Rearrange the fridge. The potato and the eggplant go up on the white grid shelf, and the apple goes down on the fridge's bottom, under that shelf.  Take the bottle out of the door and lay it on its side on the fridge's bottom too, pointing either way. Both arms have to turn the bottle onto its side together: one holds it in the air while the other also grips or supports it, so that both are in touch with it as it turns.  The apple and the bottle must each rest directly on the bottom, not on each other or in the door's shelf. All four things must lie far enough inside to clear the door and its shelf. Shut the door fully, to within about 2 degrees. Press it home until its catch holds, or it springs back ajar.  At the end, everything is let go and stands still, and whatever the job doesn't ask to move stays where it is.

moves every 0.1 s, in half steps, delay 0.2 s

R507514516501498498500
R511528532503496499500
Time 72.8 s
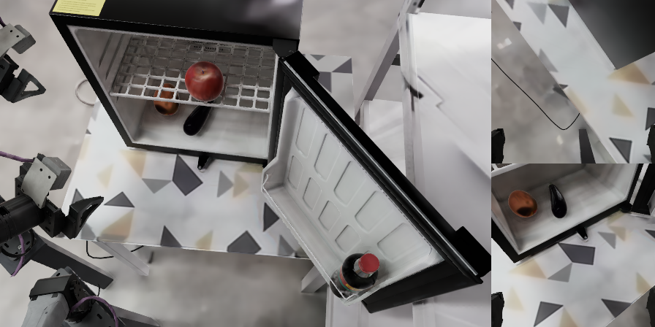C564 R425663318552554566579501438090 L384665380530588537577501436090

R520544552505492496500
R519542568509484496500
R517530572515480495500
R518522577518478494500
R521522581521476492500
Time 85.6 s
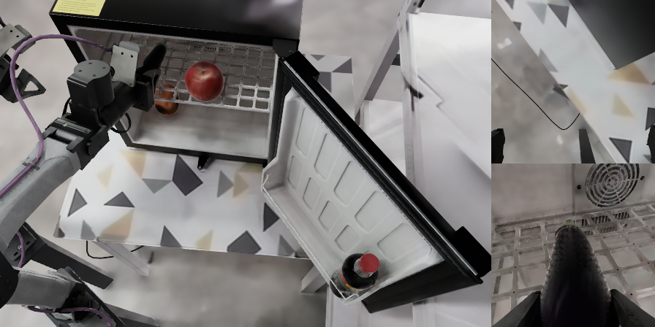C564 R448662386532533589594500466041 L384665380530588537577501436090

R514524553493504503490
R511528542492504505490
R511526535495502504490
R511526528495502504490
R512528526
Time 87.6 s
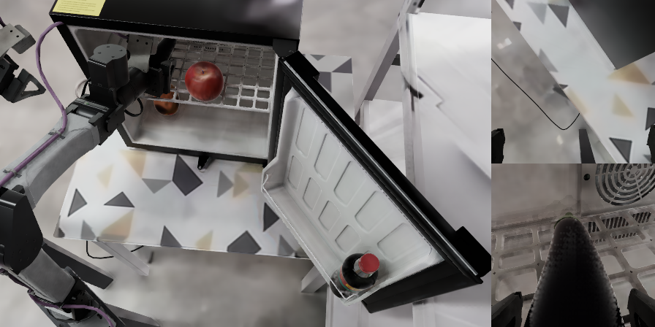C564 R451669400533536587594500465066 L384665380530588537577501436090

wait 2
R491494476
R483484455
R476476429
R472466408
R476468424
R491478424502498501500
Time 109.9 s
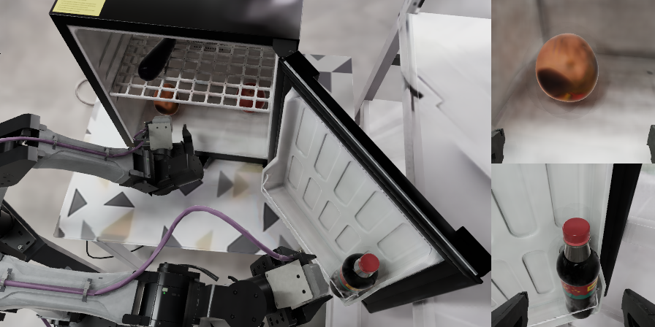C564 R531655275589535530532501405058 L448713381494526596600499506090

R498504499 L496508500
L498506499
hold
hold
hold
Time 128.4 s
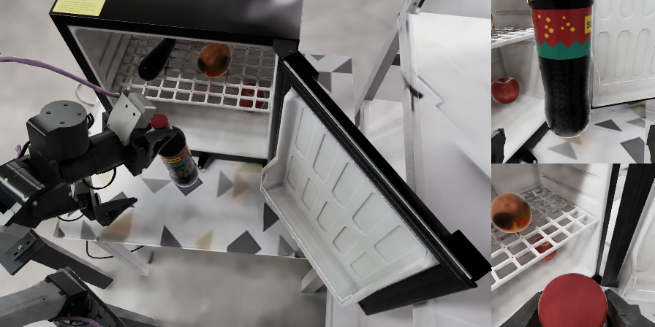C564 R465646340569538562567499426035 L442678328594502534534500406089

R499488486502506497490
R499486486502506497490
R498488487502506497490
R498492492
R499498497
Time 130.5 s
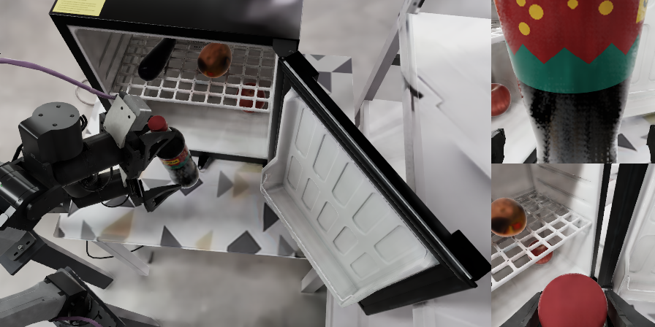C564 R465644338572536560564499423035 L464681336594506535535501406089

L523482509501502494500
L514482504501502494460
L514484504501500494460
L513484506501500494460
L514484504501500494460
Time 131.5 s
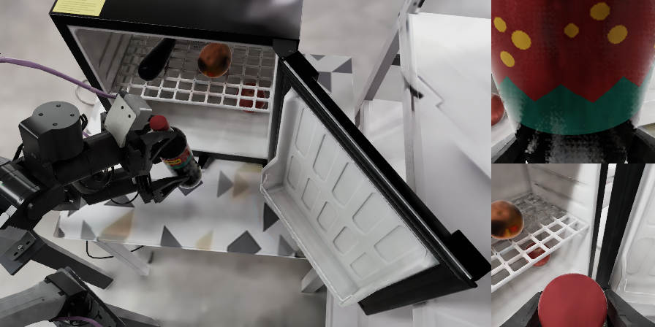C564 R466643338573535559563498423035 L468680337594504533533501406061

R505508491518496532490 L483496513518498525490
R506508490524494541490 L473492516524498534490
R506510490528494546490 L468490518529498541490
R506514490531494552490 L464490520531498545490
R505520491531492552490 L464490520532498548490
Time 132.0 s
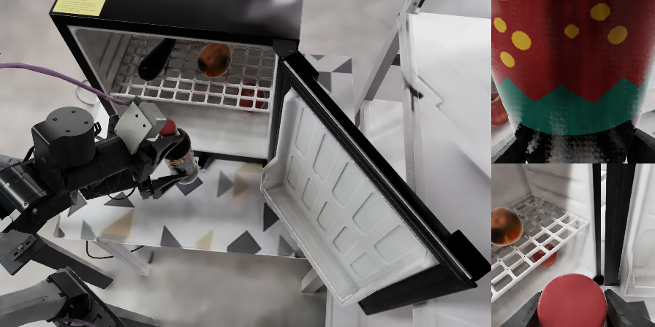C564 R469643336569538562562514423035 L467680339593512533532514406061

R502524492532492555490 L461490521533498549490
R501526494532492555490 L461488521533498549490
R497528498534490556490 L459484521533498549490
R493528500534488556490 L458480523534496547490
R489530503535486557490 L456476522536496548490
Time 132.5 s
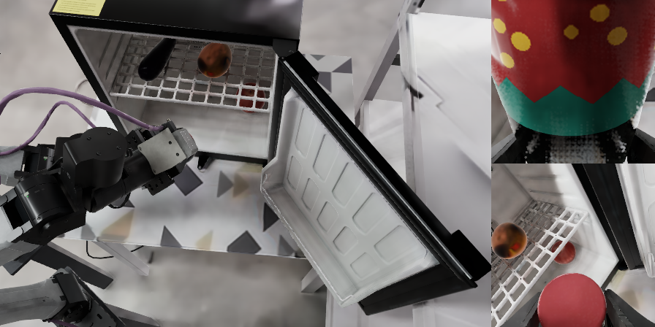C564 R475645331560542568552545427035 L464678342588531536522540411061

R486532503535484557490 L456474522536496548490
R485534505537484558490 L457474520538496549490
R481536507537484558490 L457474520538494549490
R480542509537484558490 L459476517538494549490
R483550508539484559490 L463480515537494551490
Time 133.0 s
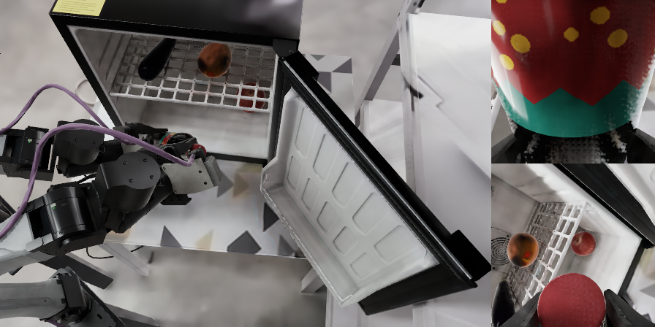C564 R479647328550541576534572439035 L460674346577547543506562422061

R483554508538484561490 L467482512537494551490
R480552509537484558490 L469480512535496550490
R475538510528482546490 L474484508527496536490
R474534512527484540490 L475482506525496532490
R472530511525482539490 L476482504523496528490
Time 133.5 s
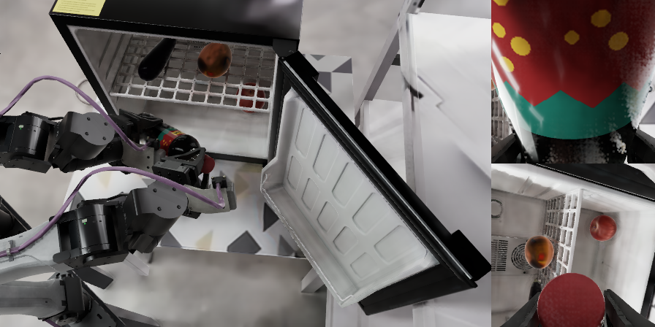C564 R482653327540536584511590457034 L456669348562557554486575436061

R473534509527484540490 L477482502523496531490
R473530509521482534490 L482490498519498523490
R470530510522482533490 L482490498519498523490
R472528511522482533490 L482488498520498524490
R470528510521484531490 L485488498519498523490
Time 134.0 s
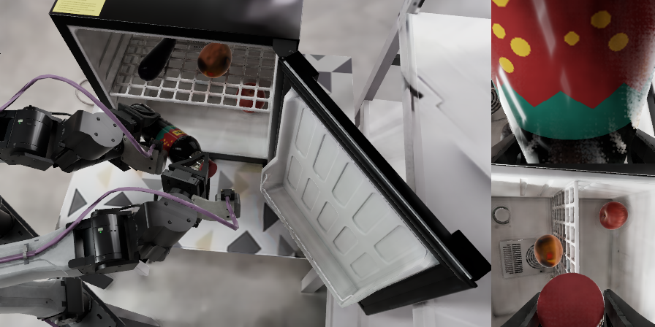C564 R483656327535531588497595468034 L455666350553559561475579445061

R470524510518484528490 L487492494515498521490
R471520508512484522490 L487496494510498514490
R471516508510482518490 L487498494508500510490
R471516508508482514490 L488502493506500506490
R472516507508484514490 L488504493506500506490
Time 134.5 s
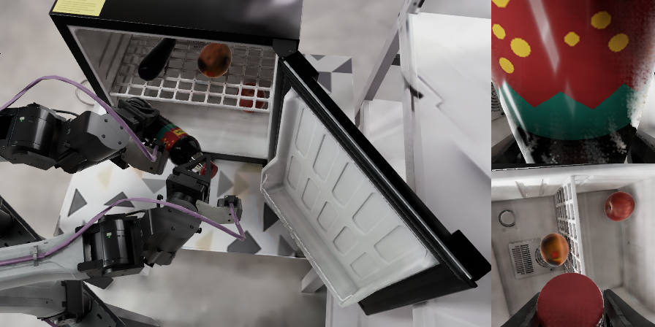C564 R483658327532527591488596476034 L454663351547560565467580450061

R471516505508484514490 L488504493505500508490
R472516507506484513490 L491504492503500507490
R474512508504486512490 L493504493
R479506508504488509490 L496502495
R480504506503490507490 L500502496
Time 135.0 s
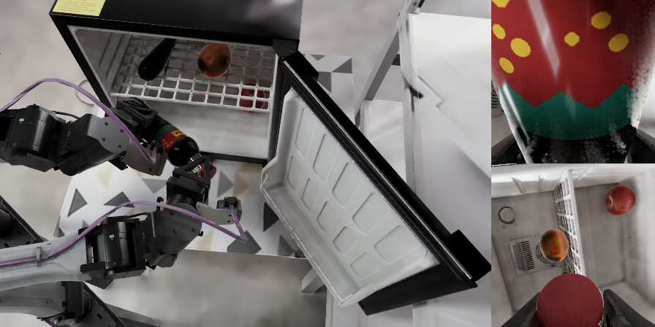C564 R482659327529526592486596477034 L453663350545559567466581451061

R481502505501492506490 L501500494
R483502504501492506490 L503500495
R485500505502494504490 L503500495
R485498505502494504490 L505498496
R488496504502494501490 L505498496
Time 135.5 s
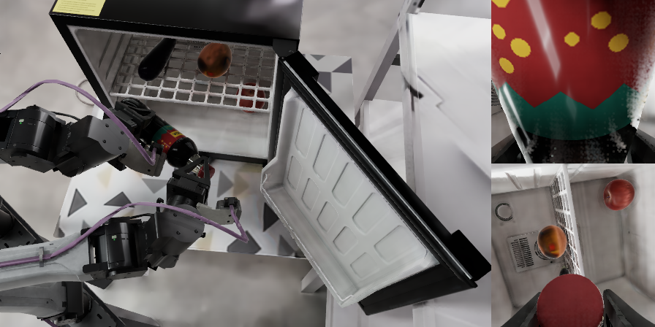C564 R481660327527526593484596477034 L452664350544560567465580452061

R488496504502494501490 L507498497
R488496504 L507498497
R490496505 L507498497
R491496504 L507498497
R491496504 L507498497
R491496504 L507498497
R491496504 L507498497
R491496504 L507496497
R492496505 L507498497
R492494505 L507498497
R492496505 L508498498
R493496503 L508498498
R493496503 L508498495
R493494503502496501540 L508498495
R492496505502496501540 L509498496
R495496504500498500538 L508498498
R521506492493514496507 L505492503500498493490
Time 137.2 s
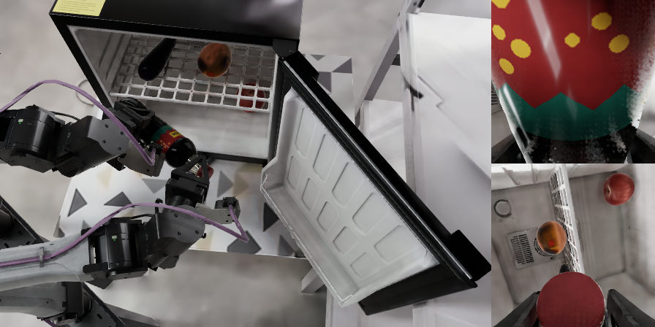C564 R478660328522525594483596479055 L452664350543560567463580452061

R525508490491516495500 L504492505500496493490
R528508489491518495500 L503492507500496493490
R528508489491518495500 L501492506501496494490
R528510489491518495500 L499494506500496496490
R523506467492516498500 L497494505
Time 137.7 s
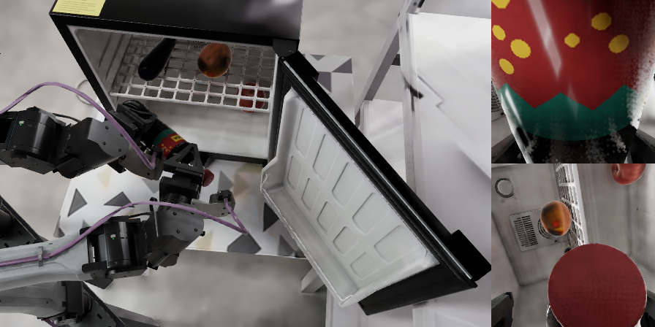C564 R476659329517522596483597481078 L453664349545560566462580453061

R516500444492514498500 L496494507
R507496427494514499500 L496494507
R503496419494512499500 L495494509
R514520424493512503500 L497514517504490498490
R532542426494514506500 L500536523507484497490
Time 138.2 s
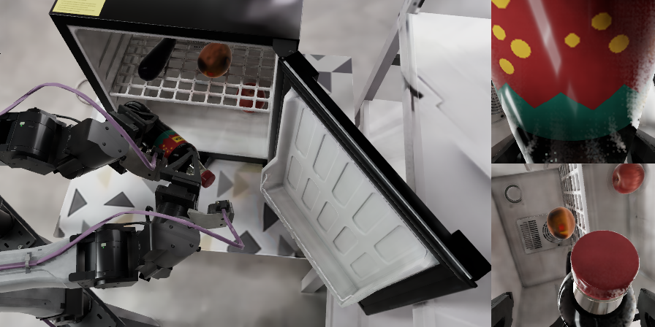C564 R476655322522522595486597481078 L453665348546560565463580452061

R551564428493518507500 L504558531509480496490
R565576432493520507500 L507562537512476496490
R572582436493522507500 L511558542514474490490
R554568454493518507500 L510528537513480487490
R557572453492518505500 L506522544514478485490
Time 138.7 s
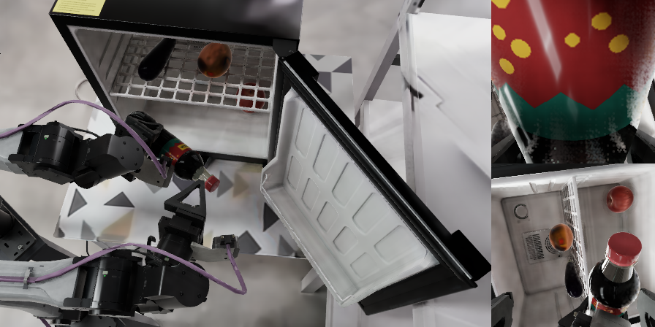C564 R482657309529522593486597482078 L454677350540561568463579451061

R563576447493520503500 L505524553517474484490
R577588437492524505500 L503538563518470485490
R563580447494522506500 L501532555516474489490
R563578447492522505500 L498534560515476491490
R565578444493524503500 L500526568516476489490
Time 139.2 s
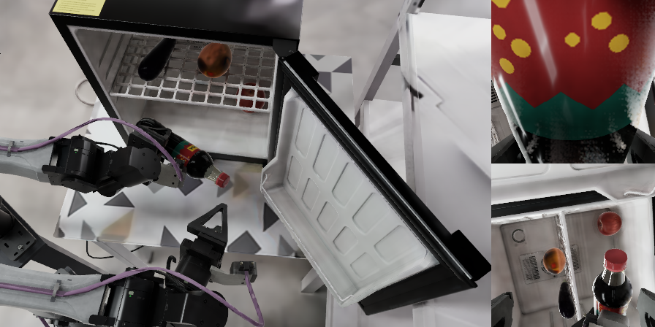C564 R491664302537522590485597482078 L456688355536557574470582451061

R577588432492528505500 L502528577520474487490
R563584443492524509500 L498518567518476490490
R563582443492526509462 L496522568519478493490
R567582440493526507462 L496520571519478493490
R576590430493530507480 L499526582520476491490
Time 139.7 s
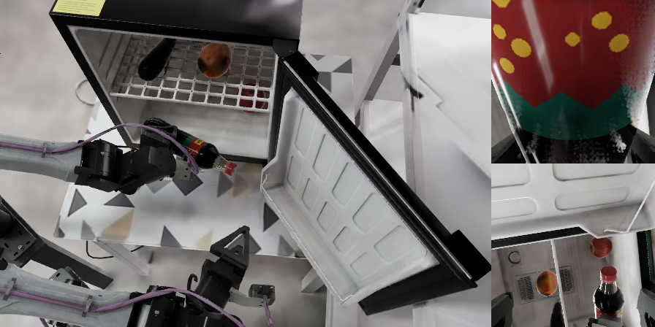C564 R500671294544521587486598483069 L457699364530553579476585452061

R564584438494528510500 L495518570519478493490
R564582438493528507500 L488520573519480495490
R567580438492528505500 L488518573519480495490
R576590430492532505500 L491522584520478494490
R562582437493530507500 L489512571519480495490
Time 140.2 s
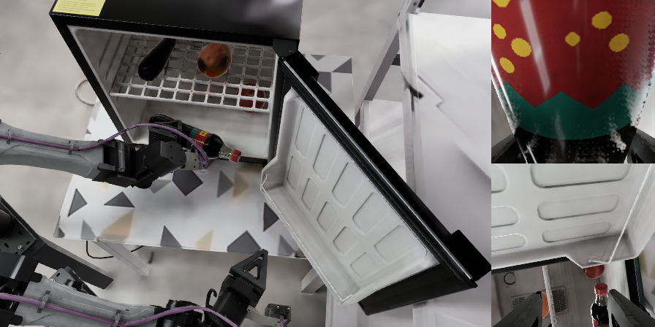C564 R510679288551522583486598483040 L457708374524549584483587454061

R566574439494530506500 L484512572518480497490
R571572438493530503500 L480508575517482496490
R581582433493532503500 L480512582518482494490
R568574439494530506500 L479506569515484498490
R566566447493530503500 L480506567513486498490
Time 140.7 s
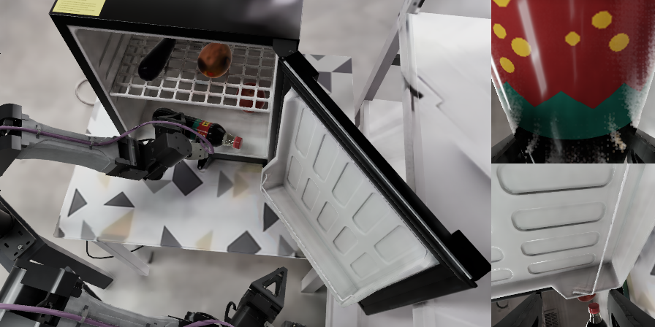C564 R520689281558522579485597484040 L457716385519544588488590457061

R565558456493528503500 L486500562512488500490
R567558459494526501500 L490500562511490497490
R555558464495524504500 L492502554508492498490
R546556475496522507500 L495506546506494499490
R540548485496518507500 L497508538
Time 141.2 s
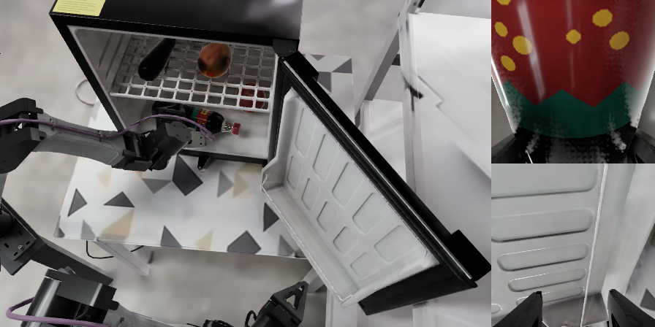C564 R530696276564522573484598484040 L455718395514539591491592461061

R540544489496516507500 L499512532
R535546489496516507500 L500512531
R532550487498518508500 L500514531
R530552486496518510500 L501518529
R530552486496518510500 L499520528
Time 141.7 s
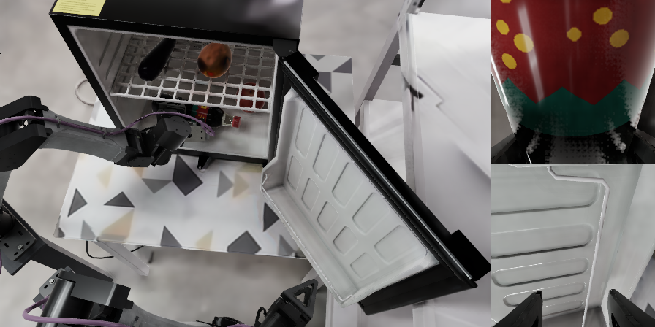C564 R535697278566522572485598484040 L455718399513537592493593464061

R526548481496516510500 L500520523
R522546476498516508500 L497520520
R519546474498516508500 L497518517496500502514
R517548473496516510500 L497514517496500502512
R516548474496516510500 L497514517496500502511
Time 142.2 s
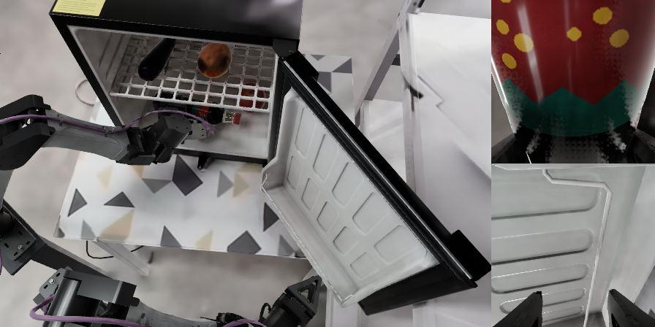C564 R537698280566522572485598484040 L455718401513536593493593465061

R516548474496516510500 L493524512493502507500
R513542475498514508500 L492530509491502511500
R509528482497512505500 L490534505490502513500
R504512490499506502500 L490536505491502515500
R500504496 L490534505491502515500
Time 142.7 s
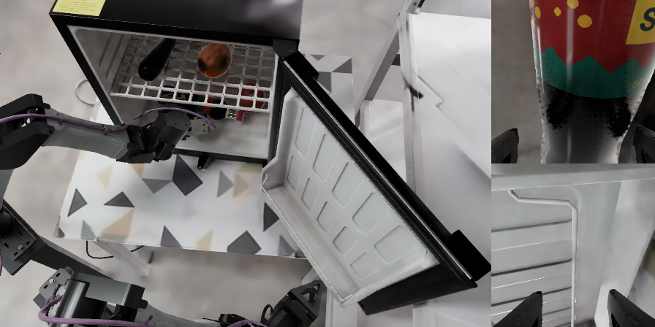C564 R538703278568525569481597484040 L456715402514533593499594467072

R497504498 L490534505491502515500
R496504500 L489532503492502514500
R496506500 L491530499494502513500
R496506500 L496524495496502510500
R496506500 L497522493496502510500
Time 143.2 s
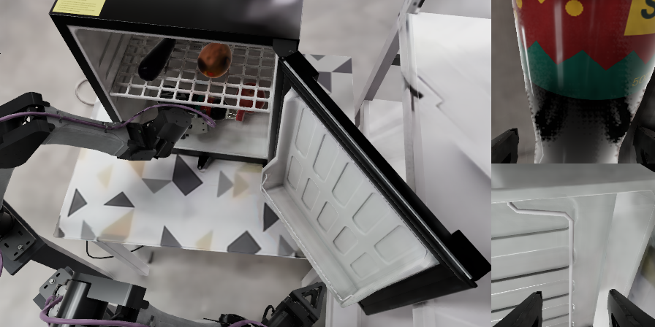C564 R539703277570525567481597483040 L455717404513536593497593465072

R496504500 L497522493496502510500
R497502501 L494522494496502510500
L494520494496502507500
L494520494496502507500
L494520494496502507500
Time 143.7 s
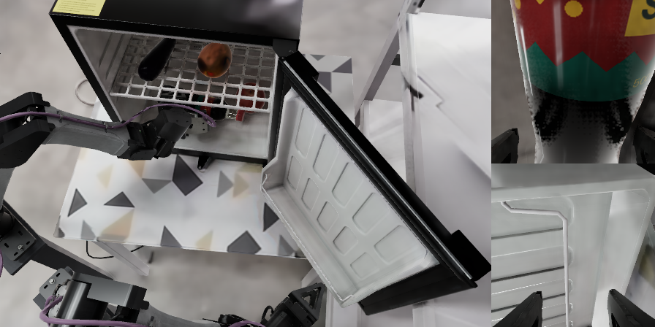C564 R539704277570525567481597484040 L455717404513536593496593464072

L494520494498502508500
L494520494498502508500
L494518494496500507500
L493518496497500505500
L493518496497500505500
L495516497
L494516494
L494516494
L495516497
L495516497
L495516497
L496516495
L496516495
L495516497
R509506512500504500500 L491508476
R519512526500506500500 L489500453
R526514530498506499500 L480488429
R531514533498506499500 L476478410495502504500
R529504525498506496500 L480472417495504504500
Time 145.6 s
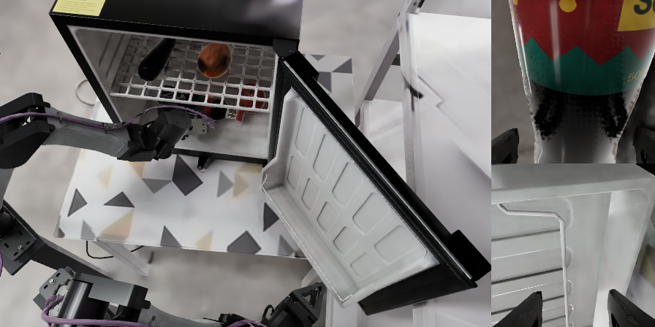C564 R539705278570526567479597485040 L455717402511535593496594465072

R532492513497506493500 L473458425493508496500
R529492511497506493500 L467442432491510488500
R526494511497504493500 L462430432492512483500
R525496513497504493500 L465416434491514476500
R524496515497502493500 L471402437492514467500
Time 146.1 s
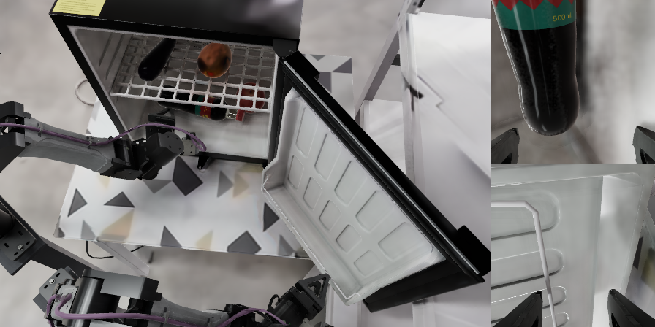C564 R542707282570527566478596485040 L447717386512541590486591460072

R524498515 L470386442495514459500
R519498512 L493388465498508457500
R514498508498502496465 L491386469501510453518
R510496506499502497465 L483388466498512454518
R505512503498504503484 L466386456496514453510
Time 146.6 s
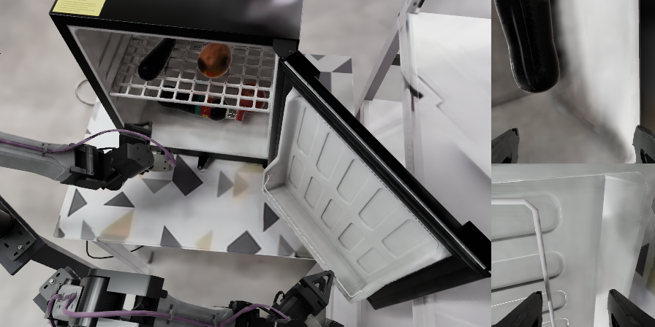C564 R545706284571525566481597484031 L437713374521550584482587453076

R491526499496508510500 L467372458495516447500
R482526496496512507500 L464374464496516446500
R475526491496514507500 L461388471495516450500
R461526488495520509500 L454396483493516454500
R452526487495522509500 L450398493495516455500
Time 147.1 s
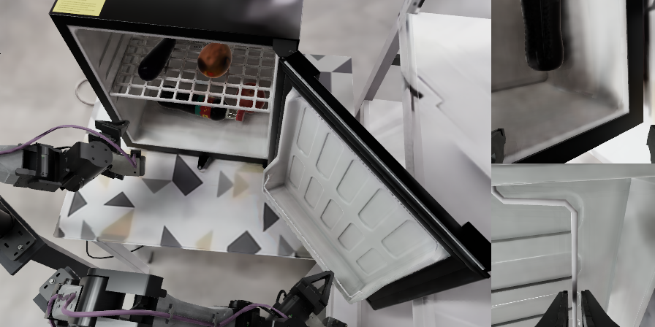C564 R545704284572521566484598486008 L426704366536553577487585448089

R444526484495524509500 L441398501495516455500
R437526484495528509500 L437400503497516456500
R430524485496530507500 L437404503498518457500
R424524486498532508500 L436408501500520458500
R419522490498534508500 L438412494502520459500
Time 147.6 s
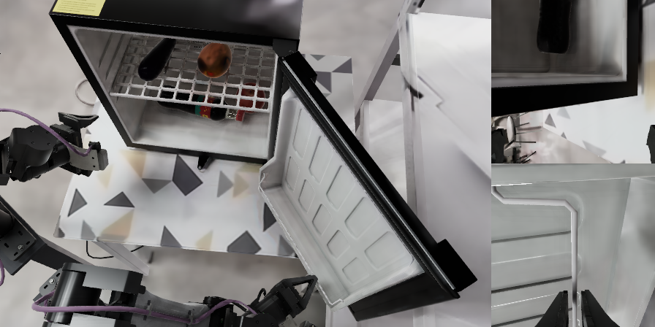C564 R536704282580522556482598488008 L411695364550553569495581441089

R421522491498532508500 L443416486505520461500
R426522494496530510500 L455420482508522465500
R451522496496522510500 L478430482511520471500
R459522498496518510500 L499436486515516476500
R461520499496516507500 L515440488517514480500
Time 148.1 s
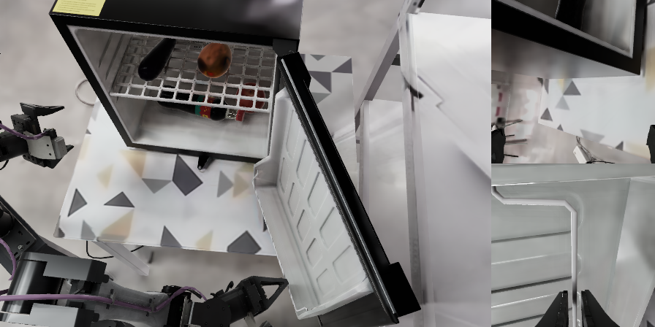C564 R521704280589522539480598492008 L396689365560549563505576436089

R458520500496516507500 L512434496521508478500
R461520499495516509500 L509428501521504478500
R468520499495514509500 L507428504524502477500
R475520499495510509500 L507432507523500479500
R478520498496508507500 L506440509519500481500
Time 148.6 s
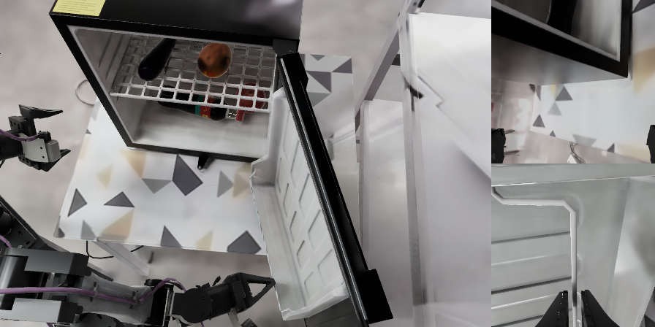C564 R515704280592522532479598495008 L396689363564550558502574433089

R477520500496508507500 L506456509513498487500
R472520499496510507500 L505470508508498491500
R469520500495510509500 L502476504506498494500
R475520499495508509500 L500482504
R482520498495506509500 L499488502
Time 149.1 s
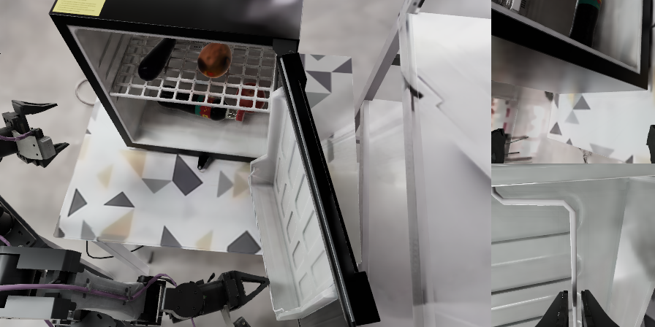C564 R512704280594522528479598496007 L397683363568541561508579439089

R487520499495504509500 L499492502
R487520499495504509523
R488520497495504509523
R489514498494502506515
R495500497
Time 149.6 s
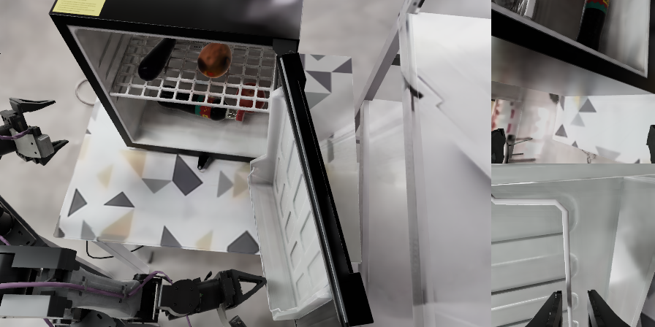C564 R510706280594524526476597496022 L397681363568538562509580441089

R497498498 L500504500
hold
hold
hold
hold
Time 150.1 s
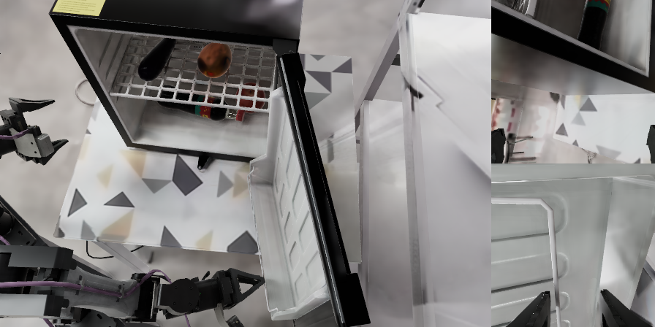C564 R509706280593526525475596493030 L397680364568538563509580441089

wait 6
R476494493
R454488488
R442482483
R450474478502496497500
R478462467503490495500
R497454463504482493500
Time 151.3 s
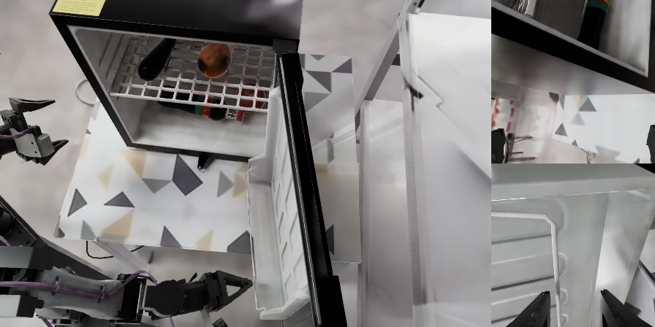C564 R502706278593528523473596494030 L397681364568538562509580441089

R519448458505474491470
R539436460506468487470
R544430466505464484489
R555412452500468477493
R562398435497472470493
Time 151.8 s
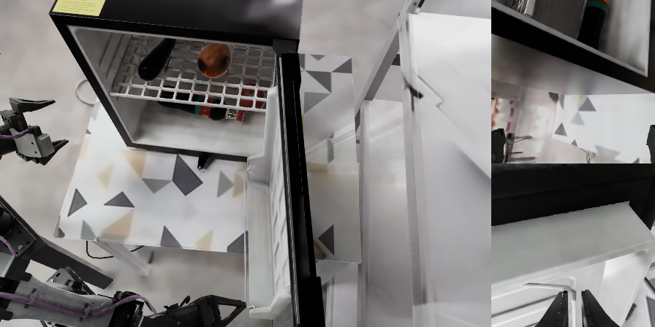C564 R501704268590531530468595498008 L397681364568539562509580440089

R568386420498478466493
R559386424495490462493
R567374410496496457493
R559374412494504456493
R556374413492510455493
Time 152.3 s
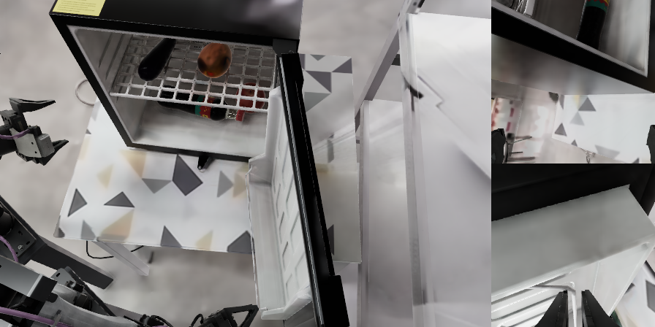C564 R506704267579532552464593497008 L397681364568539562509580440089

R545374415491516457493
R544374414490518456493
R545374415490518456493
R545374415490518456493
R545374415490520456493
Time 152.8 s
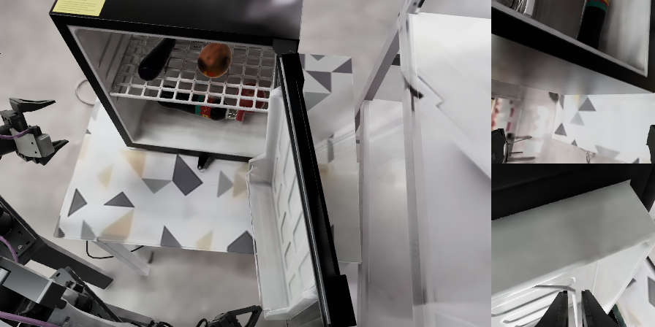C564 R508704267576531557464593498008 L397681364568539562509580440089

R545374415490520456493
R545374415490520456493
R545374415490520456493
R545374415490520456493
R545374415490520456493
R545374415490520456493
R500500500500500500493
hold
R500496496
R501496494
R501496494501502498515
R501496494501502498515
R501496494501502498512
R503490499
R503490502
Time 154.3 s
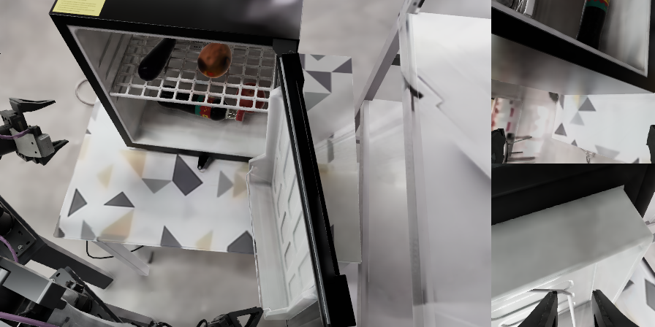C564 R508705266577532555463593498021 L397681364568539562509580440089

R503490502
R488484493
R476480483
R460472470499498494500
R452472471499496494500
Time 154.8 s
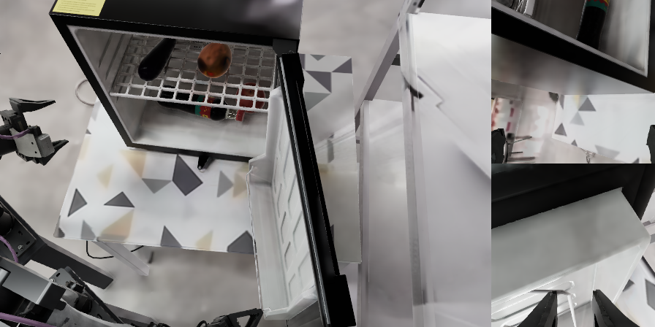C564 R507704265578532555463593499021 L397681364568539562509580440089

R460482485498494496500
R473486490498496492500
R483484489496500488500
R495478485494504482500
R508464479492508474500
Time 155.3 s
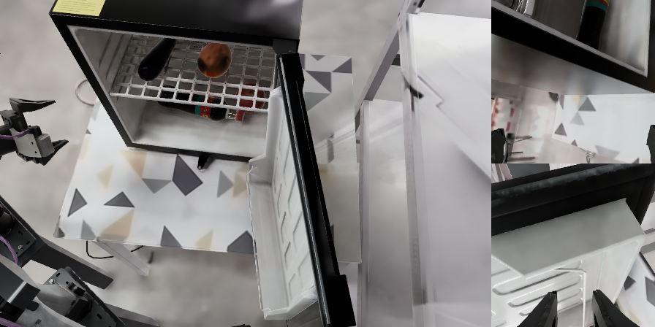C564 R502699258581529552466594499021 L397681364568539562509580440089

R519458481492508471500
R522460480491508473500
R518470483492508479500
R512484488494506487500
R507496493497504493500
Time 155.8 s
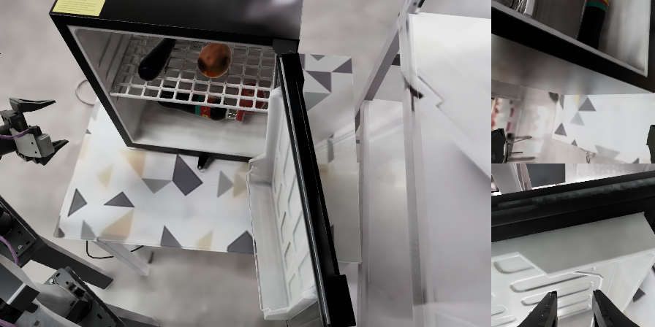C564 R502694254586520547478598498021 L397681364568539562509580440089

R506502494
R505504496
R505506496
R504508498
R501508498
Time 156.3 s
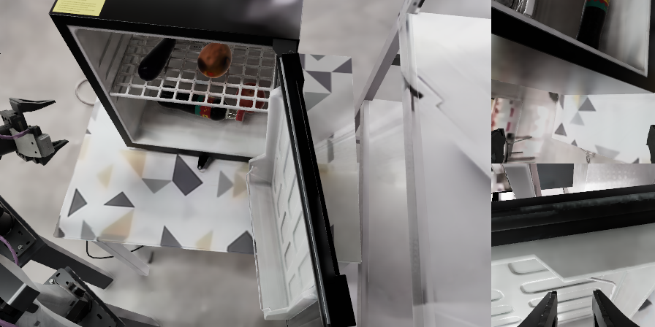C564 R503692253587517546483598496021 L397681364568539562509580440089

R500504500
hold
hold
hold
R514488485501494498479
R531476470502488497479
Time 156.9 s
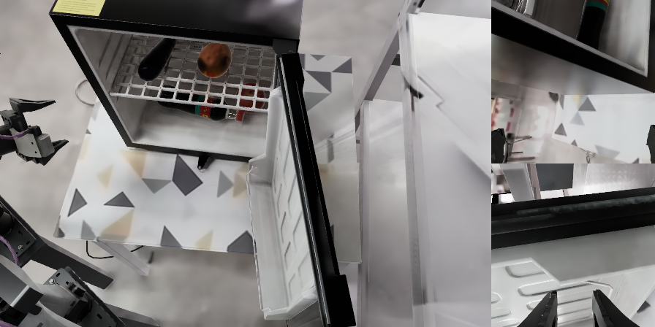C564 R504693253588518545482598496021 L397681364568539562509580440089

R551458459503480495493
R560444460502474492500
R555448473504472493500
R554456484505470496500
R556462490508470498500
